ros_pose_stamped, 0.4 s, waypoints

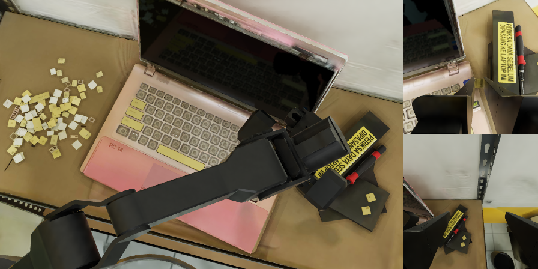R 356 -311 263, 74 1 -67, 0 -100 -1, 85. L 369 -118 55, 42 -28 -86, -48 -87 5, 11. Camera 127 -4 877, 27 7 -96, 25 -97 0
right_pose: {position: {x: 0.3560, y: -0.3110, z: 0.2633}, orientation: {x: -0.914, y: 0.003, z: -0.406, w: 0.005}}
right_gripper: {position: 0.0851}
left_pose: {position: {x: 0.3689, y: -0.1177, z: 0.0553}, orientation: {x: 0.935, y: -0.235, z: 0.249, w: 0.089}}
left_gripper: {position: 0.0113}

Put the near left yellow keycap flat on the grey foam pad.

right_pose: {position: {x: 0.3559, y: -0.3108, z: 0.2639}, orientation: {x: -0.913, y: 0.003, z: -0.407, w: 0.006}}
left_pose: {position: {x: 0.3147, y: -0.2322, z: 0.0496}, orientation: {x: 0.853, y: -0.413, z: 0.287, w: 0.142}}
left_gripper: {position: 0.0085}
